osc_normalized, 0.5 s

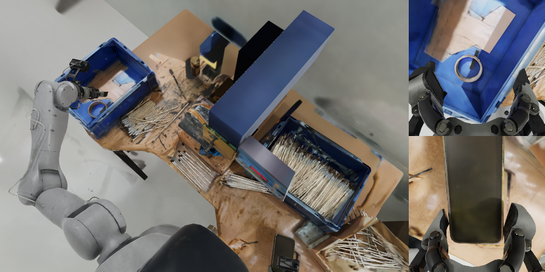R 291 -267 65, 50 27 -83, 52 -85 3, 88. L 274 762 176, 47 25 -85, 50 -86 2, 108. Camera 180 28 1205, 25 23 -94, 69 -72 0

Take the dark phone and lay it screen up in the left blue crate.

[0.066, 0.423, 0.031, -0.061, -0.107, 0.278, 0.21, 0.016, -0.340, -0.008, 0.022, -0.129, -0.349, -0.80]
